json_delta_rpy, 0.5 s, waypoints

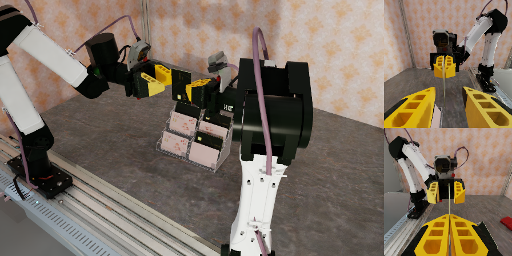R 264 -2 247, -11 99 2, 99 11 -2, 0. L 249 62 248, 9 -99 6, -100 -9 2, 40. Camera -310 -408 617, 68 47 -57, 58 -82 0

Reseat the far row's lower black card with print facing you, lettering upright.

{"right": {"position": {"x": 0.0, "y": 0.0, "z": 0.2}, "rotation": {"roll": 0.0, "pitch": -0.1, "yaw": -0.1}, "grip": 0.00}, "left": {"position": {"x": 9.7, "y": -9.2, "z": -2.0}, "rotation": {"roll": 0.3, "pitch": 0.2, "yaw": 1.3}}}
